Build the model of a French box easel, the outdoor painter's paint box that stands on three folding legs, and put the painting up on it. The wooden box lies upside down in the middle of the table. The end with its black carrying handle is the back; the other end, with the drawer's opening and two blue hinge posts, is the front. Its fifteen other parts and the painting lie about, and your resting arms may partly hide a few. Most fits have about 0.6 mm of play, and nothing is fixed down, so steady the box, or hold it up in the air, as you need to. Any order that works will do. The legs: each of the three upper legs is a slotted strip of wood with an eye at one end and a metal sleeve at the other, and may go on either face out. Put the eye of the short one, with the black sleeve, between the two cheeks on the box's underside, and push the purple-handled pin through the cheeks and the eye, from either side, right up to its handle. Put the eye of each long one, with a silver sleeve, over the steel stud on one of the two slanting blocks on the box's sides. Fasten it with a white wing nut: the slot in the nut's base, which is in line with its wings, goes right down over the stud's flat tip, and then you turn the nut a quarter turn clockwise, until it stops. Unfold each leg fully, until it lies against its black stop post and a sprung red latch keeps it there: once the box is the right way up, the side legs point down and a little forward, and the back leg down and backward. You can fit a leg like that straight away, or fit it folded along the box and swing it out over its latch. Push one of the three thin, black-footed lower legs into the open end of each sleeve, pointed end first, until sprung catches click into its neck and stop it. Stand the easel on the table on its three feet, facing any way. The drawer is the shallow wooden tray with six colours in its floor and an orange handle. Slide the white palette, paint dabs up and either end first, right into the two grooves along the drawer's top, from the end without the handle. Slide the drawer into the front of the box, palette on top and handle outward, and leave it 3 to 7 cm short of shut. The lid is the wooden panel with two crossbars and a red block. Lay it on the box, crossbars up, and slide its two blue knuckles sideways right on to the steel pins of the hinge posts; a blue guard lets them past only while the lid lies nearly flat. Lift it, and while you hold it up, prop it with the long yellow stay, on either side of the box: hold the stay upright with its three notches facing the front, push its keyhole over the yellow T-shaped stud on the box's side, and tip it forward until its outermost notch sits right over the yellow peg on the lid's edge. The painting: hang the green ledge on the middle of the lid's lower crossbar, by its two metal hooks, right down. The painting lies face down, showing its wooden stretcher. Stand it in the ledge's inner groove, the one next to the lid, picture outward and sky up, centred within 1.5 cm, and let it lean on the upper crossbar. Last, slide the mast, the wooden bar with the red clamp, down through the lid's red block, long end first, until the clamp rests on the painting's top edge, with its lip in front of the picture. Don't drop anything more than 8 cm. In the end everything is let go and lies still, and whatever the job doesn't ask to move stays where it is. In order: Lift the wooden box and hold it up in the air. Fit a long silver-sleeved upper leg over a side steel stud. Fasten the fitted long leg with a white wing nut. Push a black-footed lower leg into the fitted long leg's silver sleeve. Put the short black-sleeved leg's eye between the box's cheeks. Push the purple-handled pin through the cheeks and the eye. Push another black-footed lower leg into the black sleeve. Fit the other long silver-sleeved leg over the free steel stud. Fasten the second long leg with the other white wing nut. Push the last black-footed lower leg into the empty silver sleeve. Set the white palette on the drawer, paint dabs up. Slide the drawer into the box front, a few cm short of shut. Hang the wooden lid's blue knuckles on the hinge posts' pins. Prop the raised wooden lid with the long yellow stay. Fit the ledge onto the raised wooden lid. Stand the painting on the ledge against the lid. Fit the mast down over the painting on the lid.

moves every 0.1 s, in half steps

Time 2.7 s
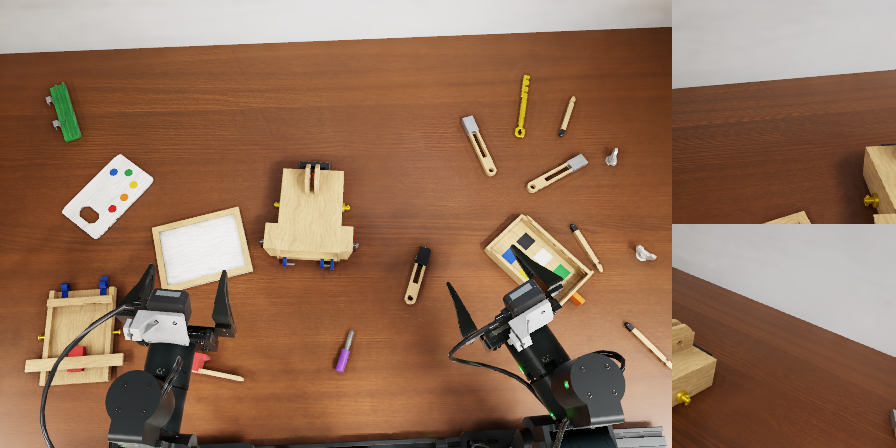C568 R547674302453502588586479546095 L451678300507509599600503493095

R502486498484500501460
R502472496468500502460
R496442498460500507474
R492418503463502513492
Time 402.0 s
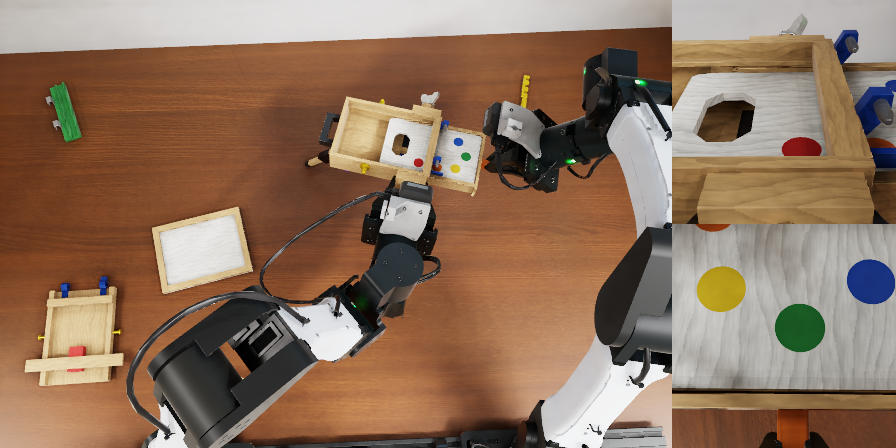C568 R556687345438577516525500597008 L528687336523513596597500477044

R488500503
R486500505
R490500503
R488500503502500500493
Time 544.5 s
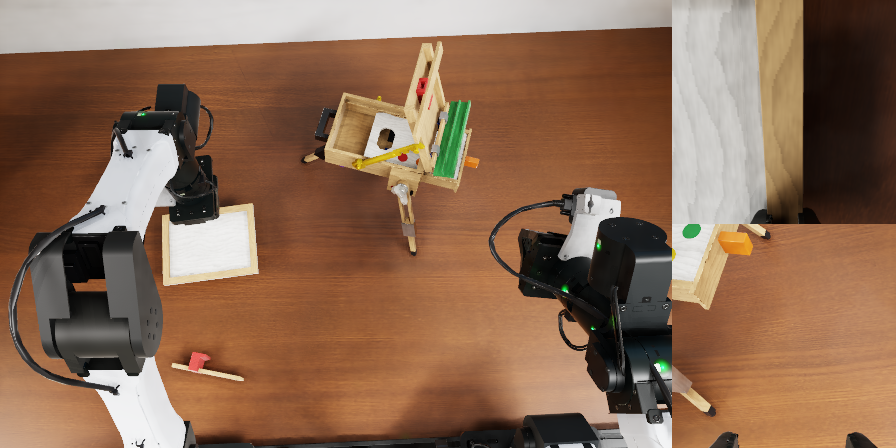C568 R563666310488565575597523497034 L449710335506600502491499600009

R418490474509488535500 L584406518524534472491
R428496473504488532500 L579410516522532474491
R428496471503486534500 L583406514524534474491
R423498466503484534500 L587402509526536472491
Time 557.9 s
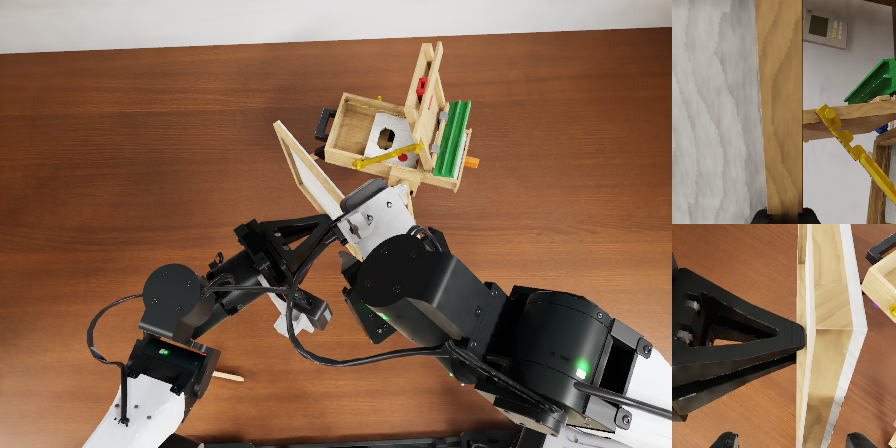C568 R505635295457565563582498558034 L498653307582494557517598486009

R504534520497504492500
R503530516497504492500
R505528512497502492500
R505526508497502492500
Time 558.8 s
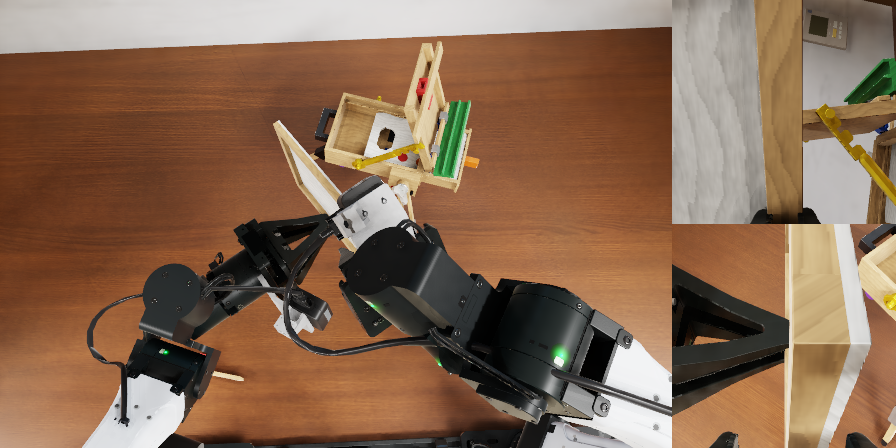C568 R505639297461567563583496556034 L498653307582494557517598486009

R502506502
hold
hold
R500498502500500502466
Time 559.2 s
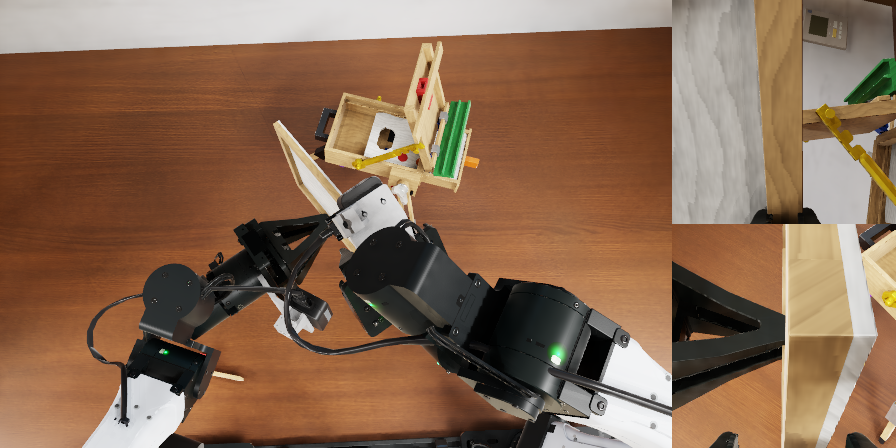C568 R505640297461568563583496556023 L498653307582494557517598486009

R500498502500500502466
R500500500500500500489
R500498498500500500494
R500498498500500500494
R500498500500500500494
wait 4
L500500500500500500519
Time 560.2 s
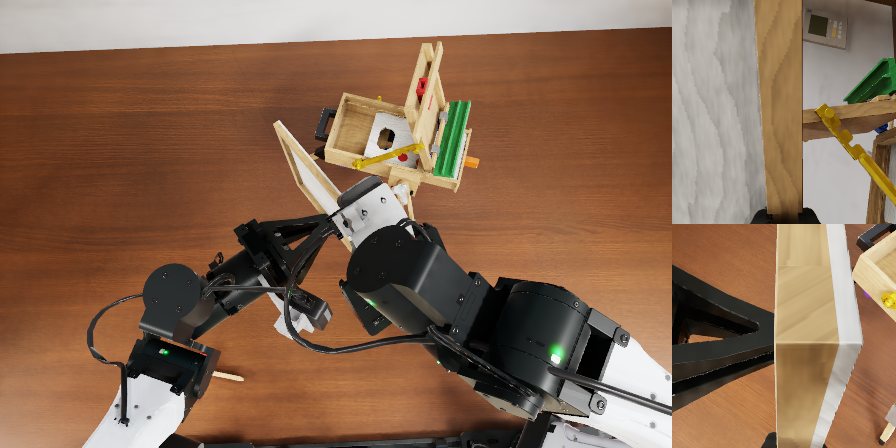C568 R505640297461568563583496556007 L498653307582494558517598486011

L500500500500500500519
L500500500500500500514
hold
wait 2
L483502487
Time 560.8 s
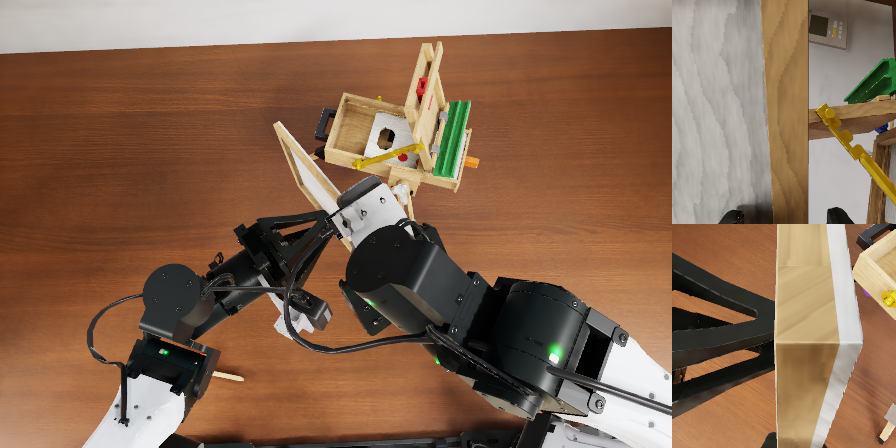C568 R505640297461568563583495556007 L498653307581494558517598486027

L468504478
L462506471
L478508478
L484510479496508500500
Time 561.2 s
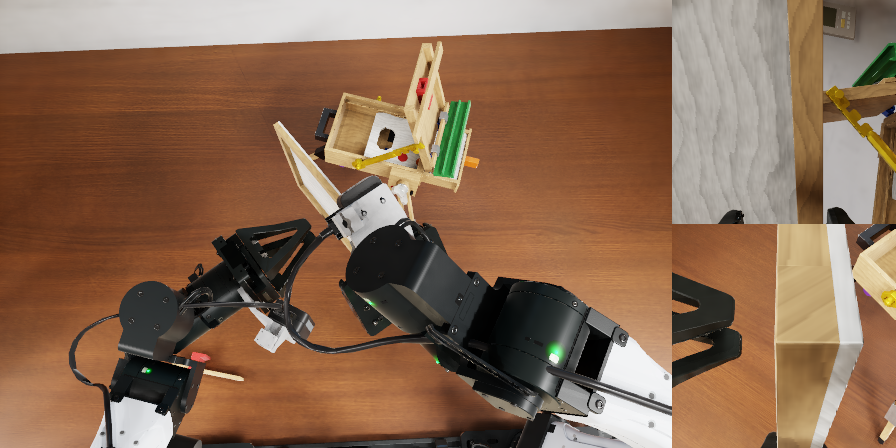C568 R505640297461568563583495556007 L492652304580492559517598489027

L485514483496506500500
L483514481494506498500
L487514483494506498500
L489512485494506498500
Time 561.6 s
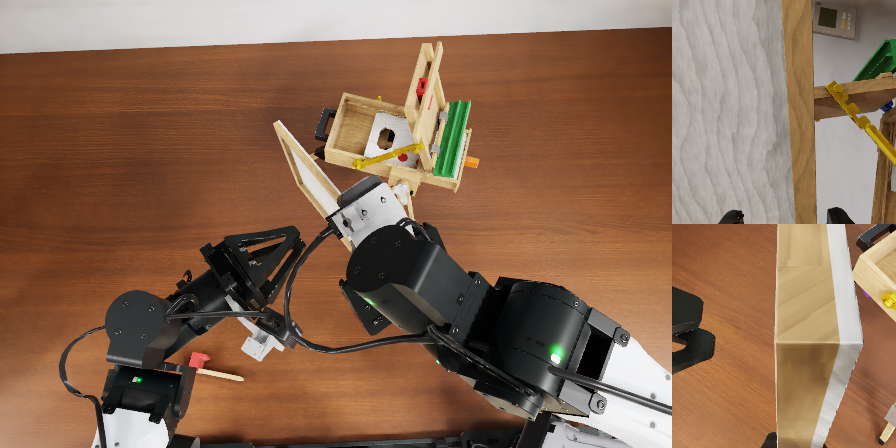C568 R505640298461568563583496556007 L489653302581492559517598490027

L489514485492506499500
L487512485492504499500
L489512487492504499500
L495512490492504499500
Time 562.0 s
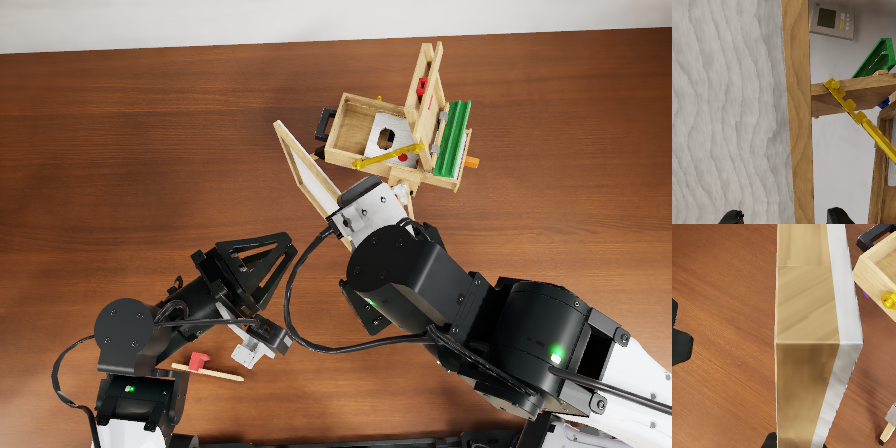C568 R505639298461568563583496556007 L487653300581492558517598490027

L500512494492504499500
L500512498492504499500
L500512498492502499500
L500512500492502499500
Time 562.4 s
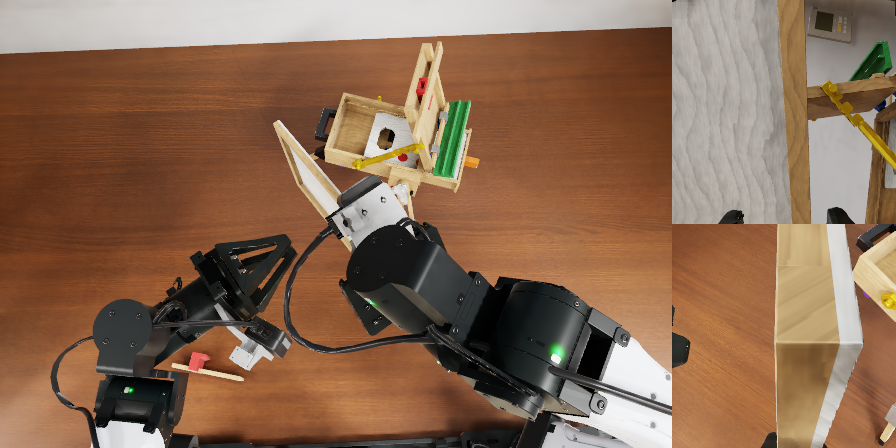C568 R505639298461568563583496556007 L487653300581493558517598489027

L500510500494502498500
L500508500494502498500
L500506500
hold
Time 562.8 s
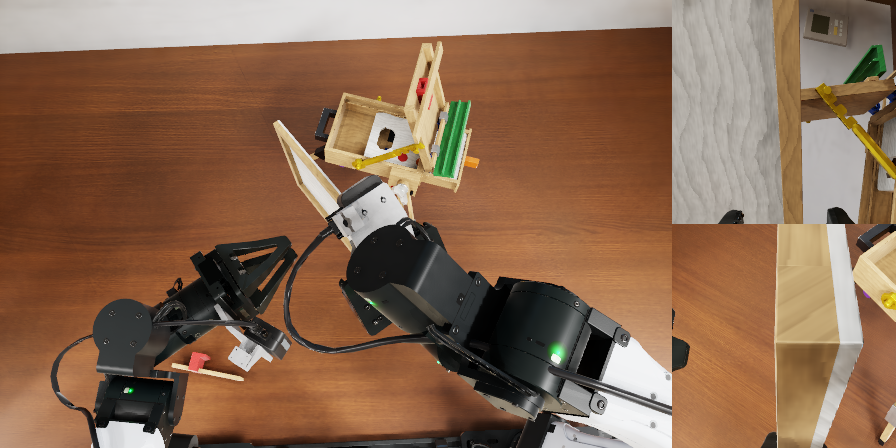C568 R505639298461568563583496556007 L487654299582493557517598487027

hold
hold
R498470504505500508494 L494496504492502495500
R495440510509502513494 L488488507481504489500
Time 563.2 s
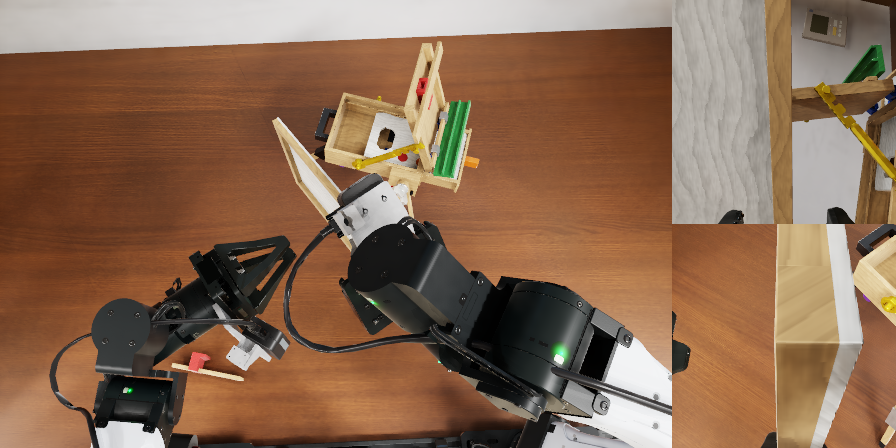C568 R505637298460566564583497556007 L486654300582494557519597484027

R495424514511502517494 L487480509477506486500
R506424524513508515494 L495468512477508482500
R514430531515512513494 L501454518476510480500
R521434535515514511494 L504452520479508482500
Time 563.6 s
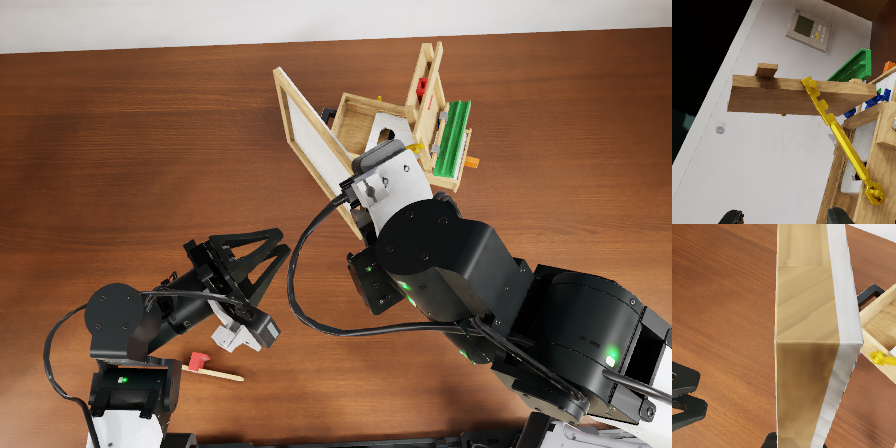C568 R506623301455556569585502553007 L485654302583496556526591467027

R536444545517522507494 L506448524477508482500
R548454554516530503494 L506452528474508480500
R548466553514528499494 L506454524479508482500
R554482556514532495494 L508458527474508480500
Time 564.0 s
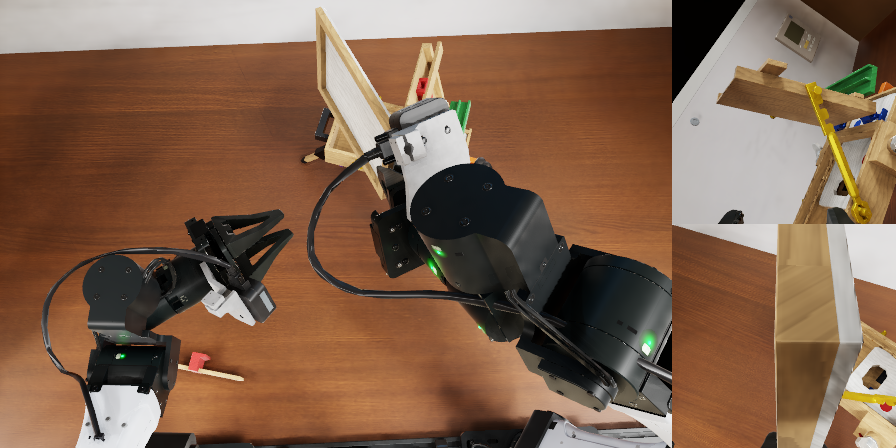C568 R512615308463550578591502542007 L485652307584498554533581452027

R563492559511536491494 L510452531474508480500
R554498548509532491494 L510454527481508483500
R556510550507532487494 L512456529479508482500
R562518551505536486494 L515458533475508482500
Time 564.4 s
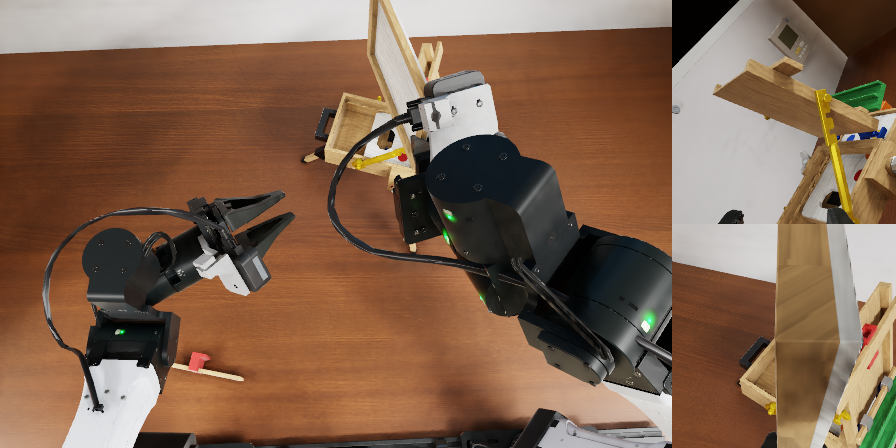C568 R521615316478548585596498526007 L486649312585499552538569439027

R553520544505532488494 L514462529479506484500
R553538542501532484494 L516462529479508484500
R557552544498534480494 L521466533473510482500
R551550538499530482494 L520464529479510486500
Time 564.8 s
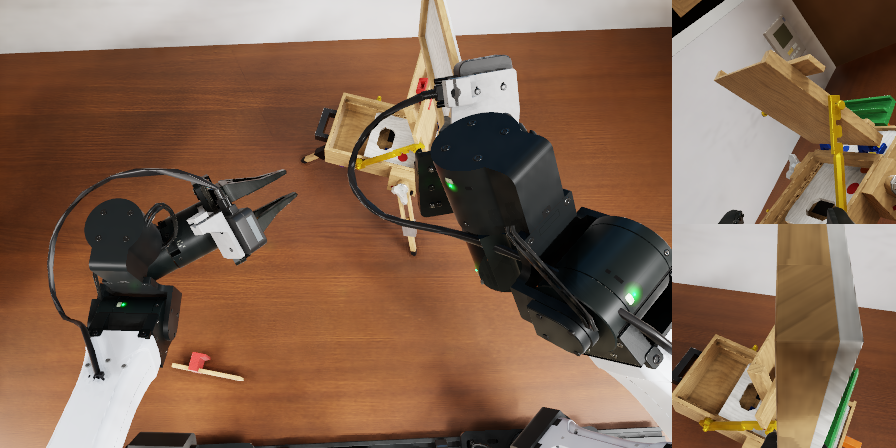C568 R530618322494547588599491511007 L486647318586500551543555428027

R549558538496532480494 L522466528477510484500
R553566536496534480494 L527468532475510482500
R549562532497532482494 L524472530479508486500
R544570531495532482494 L524472530479508486500
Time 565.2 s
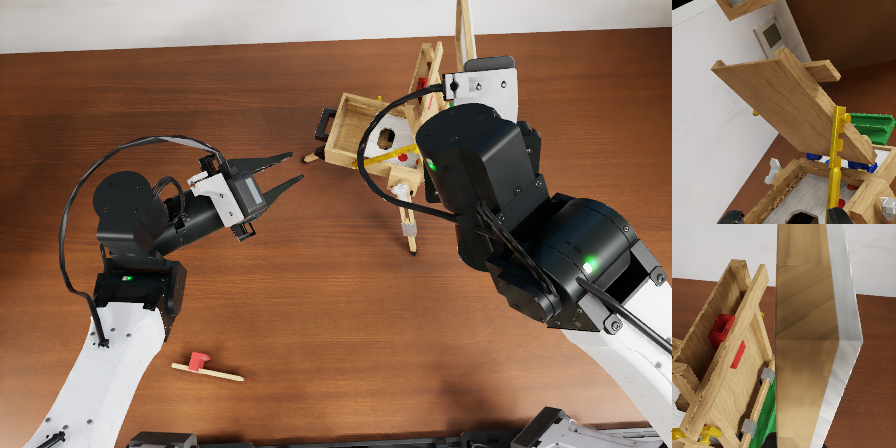C568 R536626327510549587599483498007 L488647323587501549545539419027

R544576529497534482494 L527470532477508484500
R542578527497532482494 L527472532479508486500
R530586522496530480494 L527476534477508486500
R519588517497528482494 L529476534479508486500
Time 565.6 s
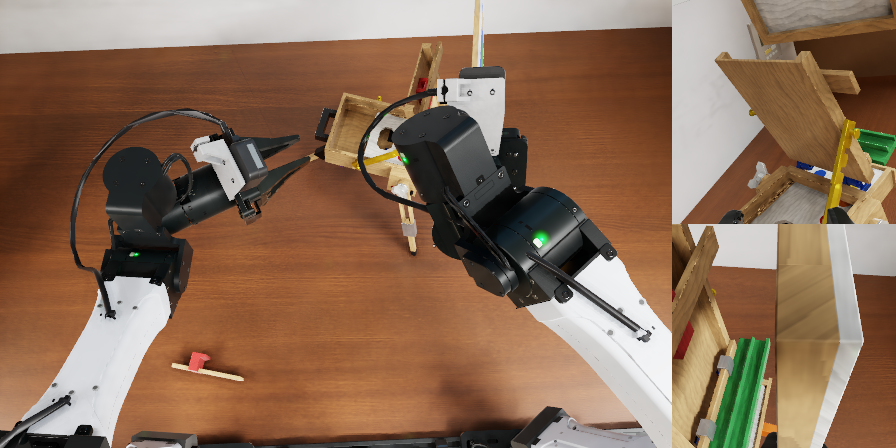C568 R540637331525549583596475486007 L490647329588502547545523414027

R513588515497526482494 L529476534479508486500
R511566509499520488494 L524478522485508489500
R502552504503516492494 L523476518489508491500
R496542498506512494494 L523474516493508492500
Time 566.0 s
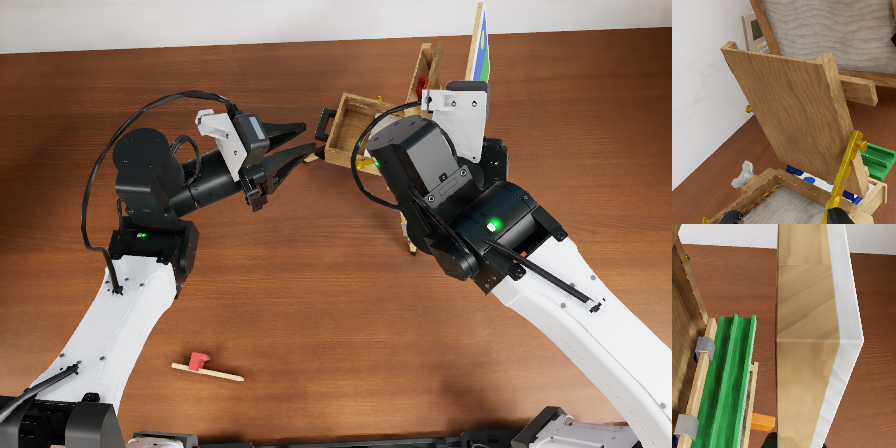C568 R541646334534549580593471478007 L492647333589502545545509411027

R490546497503508492494 L523476516493506492500
R490546497501506492494 L523478514496506494500
R494540496501506492494 L521478512498506494500
R496536496501506492494 L521478512500506496500
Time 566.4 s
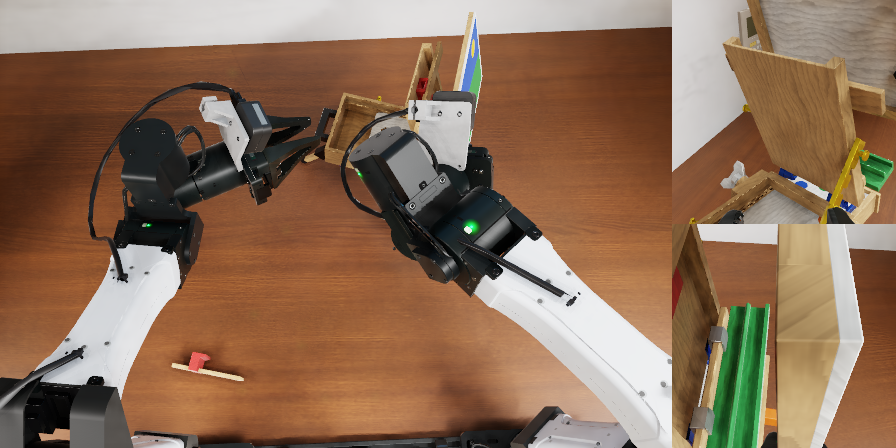C568 R539650334536548580593470477007 L493648335590503544544501410027

R496534494501506492494 L519478511502506496500
R494534494501506492494 L521476508504506496500
R494534494502506494494 L521476508504506496500
R496532496502504494494 L521476508504506498500
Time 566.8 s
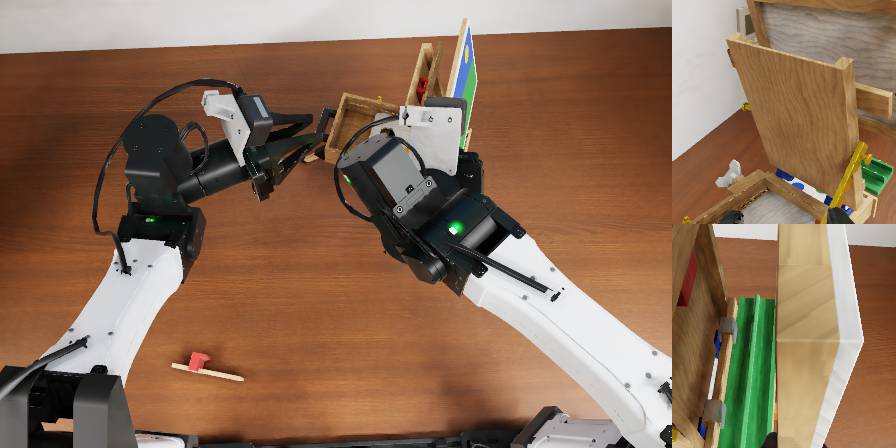C568 R537653334537548580592470476007 L494648337590503543543497410027

R500526496502504494494 L518474505506504498500
R504522494499504492494 L516474503508504499500
R504520494499504492494 L516476503508504499500
R502520494499504492494 L516476501510504499500
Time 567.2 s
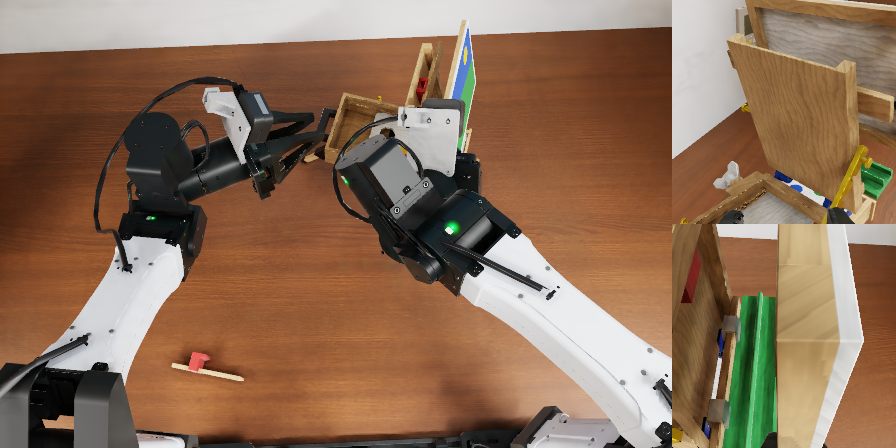C568 R537653334537548580592470475007 L494648337590502543543496410027

R504518494499504492494 L516476503510504499500
R504516494499502492494 L512480501508502499500
R506514494500502494494 L506488502
R504510496 L502494502
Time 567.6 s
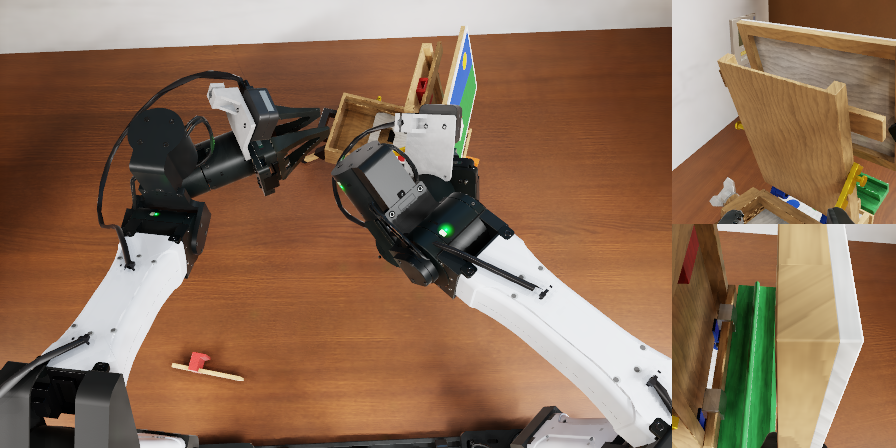C568 R537655333539547579591467475007 L496645337591501542542498409027

L500496502
hold
hold
hold
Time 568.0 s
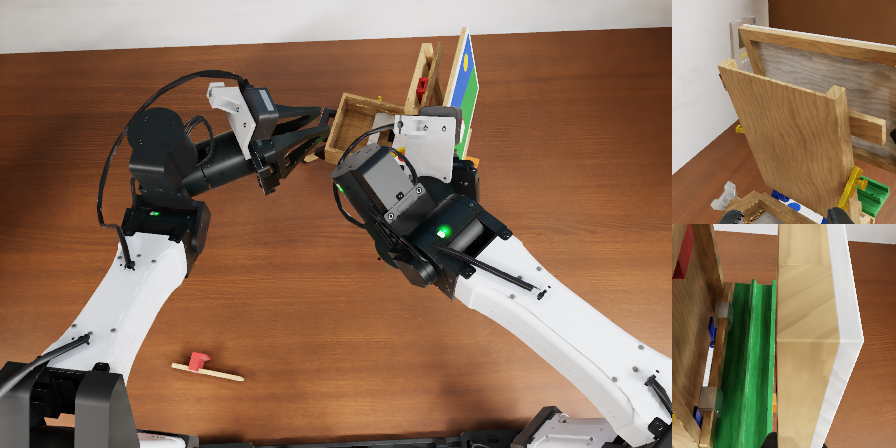C568 R537656333540547579591467474007 L496645337591500541542499409027

hold
R490504501
R482510501502498502494
R476514504
R480514506
R486510505
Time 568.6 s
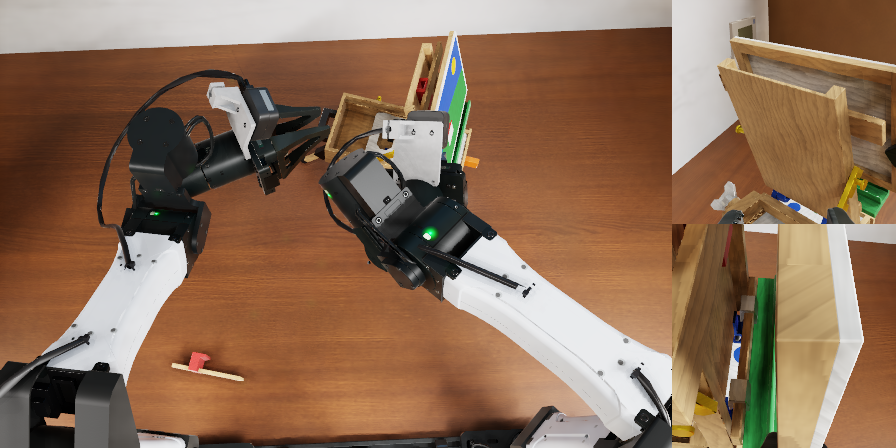C568 R534658334539547580591467475007 L496645337591500541541499409027

R490504505
R492500505
R492500505
R490500505
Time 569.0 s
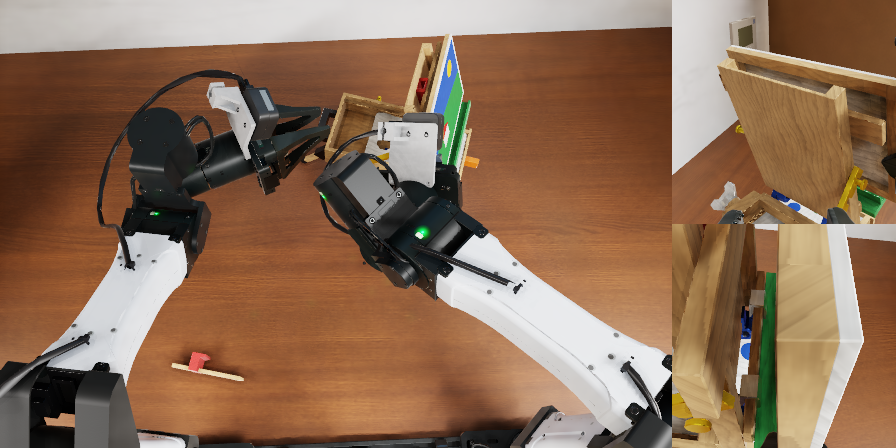C568 R533659334539547579591467475007 L496645337591500541541499409027

R490500505
R490500505
R490498507
R488496507
